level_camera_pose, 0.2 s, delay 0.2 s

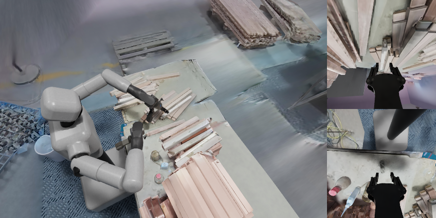R -199 1156 455, -16 98 -6, -40 -1 92, 45. L 9 1120 771, 36 87 33, -68 0 73, 41. Camera 1238, -1 82 57, 100 1 0
R450789364484598494460499592045 L502780443536587533432500573041

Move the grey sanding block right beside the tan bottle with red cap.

R452790360481598490452500588045 L502780439535589529436500577041
